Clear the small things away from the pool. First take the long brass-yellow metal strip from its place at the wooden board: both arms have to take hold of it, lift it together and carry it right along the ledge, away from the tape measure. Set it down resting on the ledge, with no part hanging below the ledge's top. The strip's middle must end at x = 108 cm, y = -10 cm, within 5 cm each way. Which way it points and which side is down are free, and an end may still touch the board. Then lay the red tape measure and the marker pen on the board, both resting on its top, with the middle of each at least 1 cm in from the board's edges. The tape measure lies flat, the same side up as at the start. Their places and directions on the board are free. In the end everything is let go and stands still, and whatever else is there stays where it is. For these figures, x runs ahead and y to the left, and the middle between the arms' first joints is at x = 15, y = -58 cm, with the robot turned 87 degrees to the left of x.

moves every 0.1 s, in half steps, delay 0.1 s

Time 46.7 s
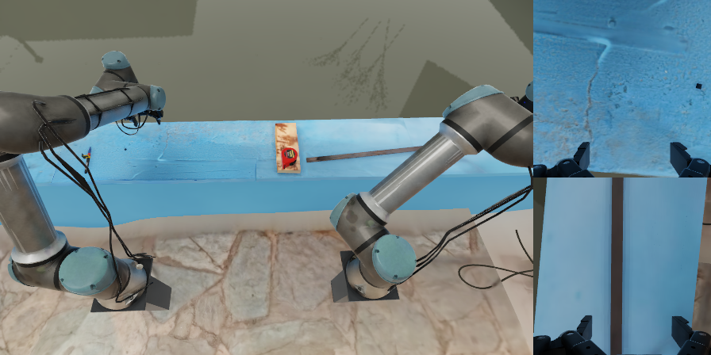C560 R740718430500600500512500401087 L376732445500600500401500488087

L307512429
L277514402
L271516382
L317512401
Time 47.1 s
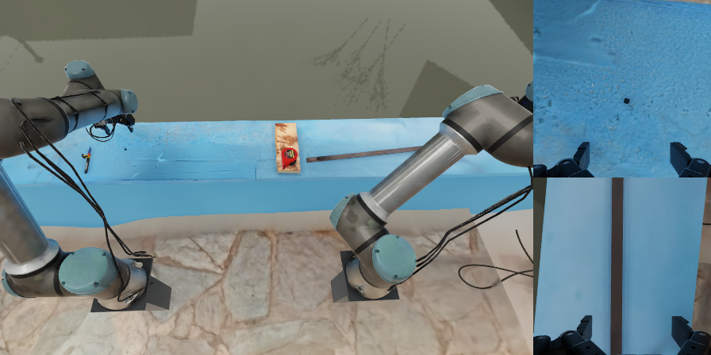C560 R740718430500600500512500401087 L346735435500600500401500487087

L322512392
L349510400
L381508415
L417504437
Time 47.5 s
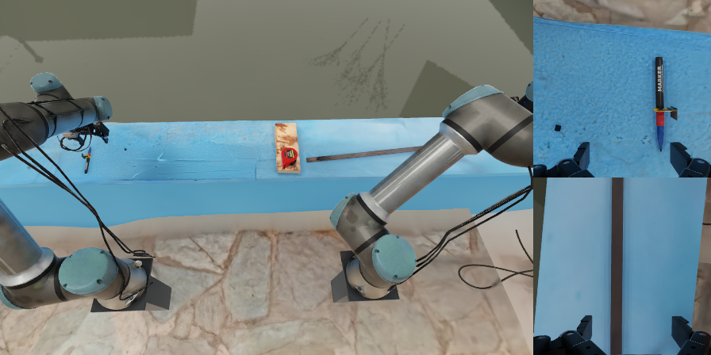C560 R740718430500600500512500401087 L328736424500600500401500487087

L449500461
L474498478
L486498489
L492496494
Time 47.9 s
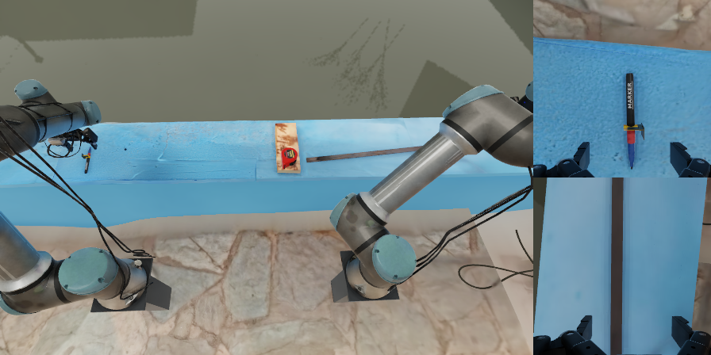C560 R740718430500600500512500401087 L320737418500600500401500487087

L495496496
L497496497
hold
hold
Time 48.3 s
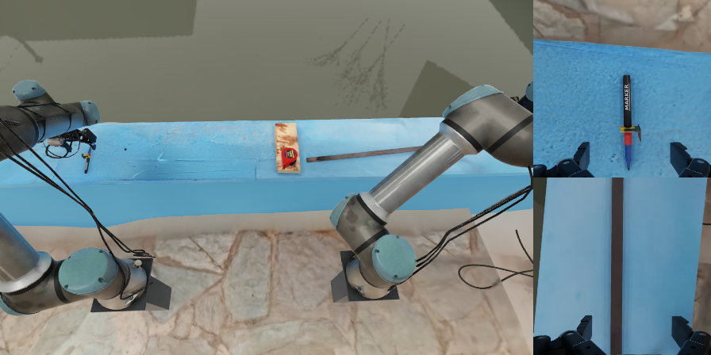C560 R740718430500600500512500401087 L319737417500600500401500487087

hold
hold
hold
L503508490500498500460
L504514480500496500460
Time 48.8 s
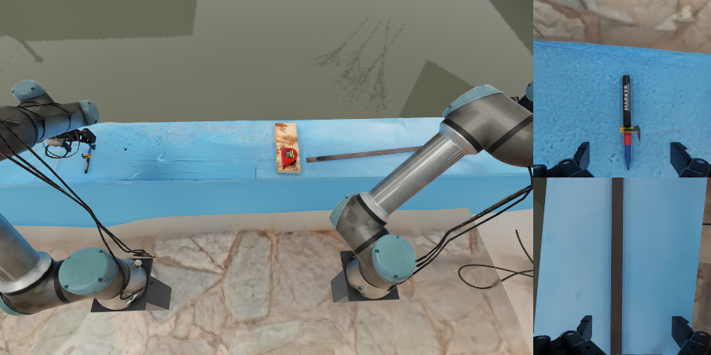C560 R740718430500600500512500401087 L319736417500600500401500487087

L506518471500496500460
L505520465
L506522461500496500460
L504518467500496500475
